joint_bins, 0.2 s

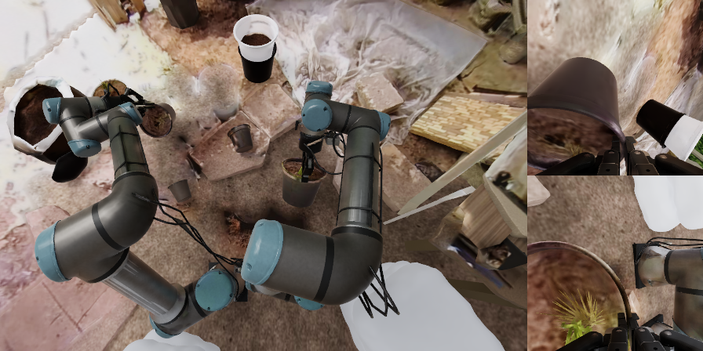R joints 75 -81 96 -64 -97 -98, 361 -143 228, -66 6 -74, -74 6 67, 5. L joints 120 -57 81 -122 -141 135, 655 438 224, 46 -63 -62, 76 -8 65, 8. Camera 107 1 1095, 29 0 -96, 0 -100 0

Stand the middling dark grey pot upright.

127 127 132 121 128 127 1 124 125 134 115 130 115 1
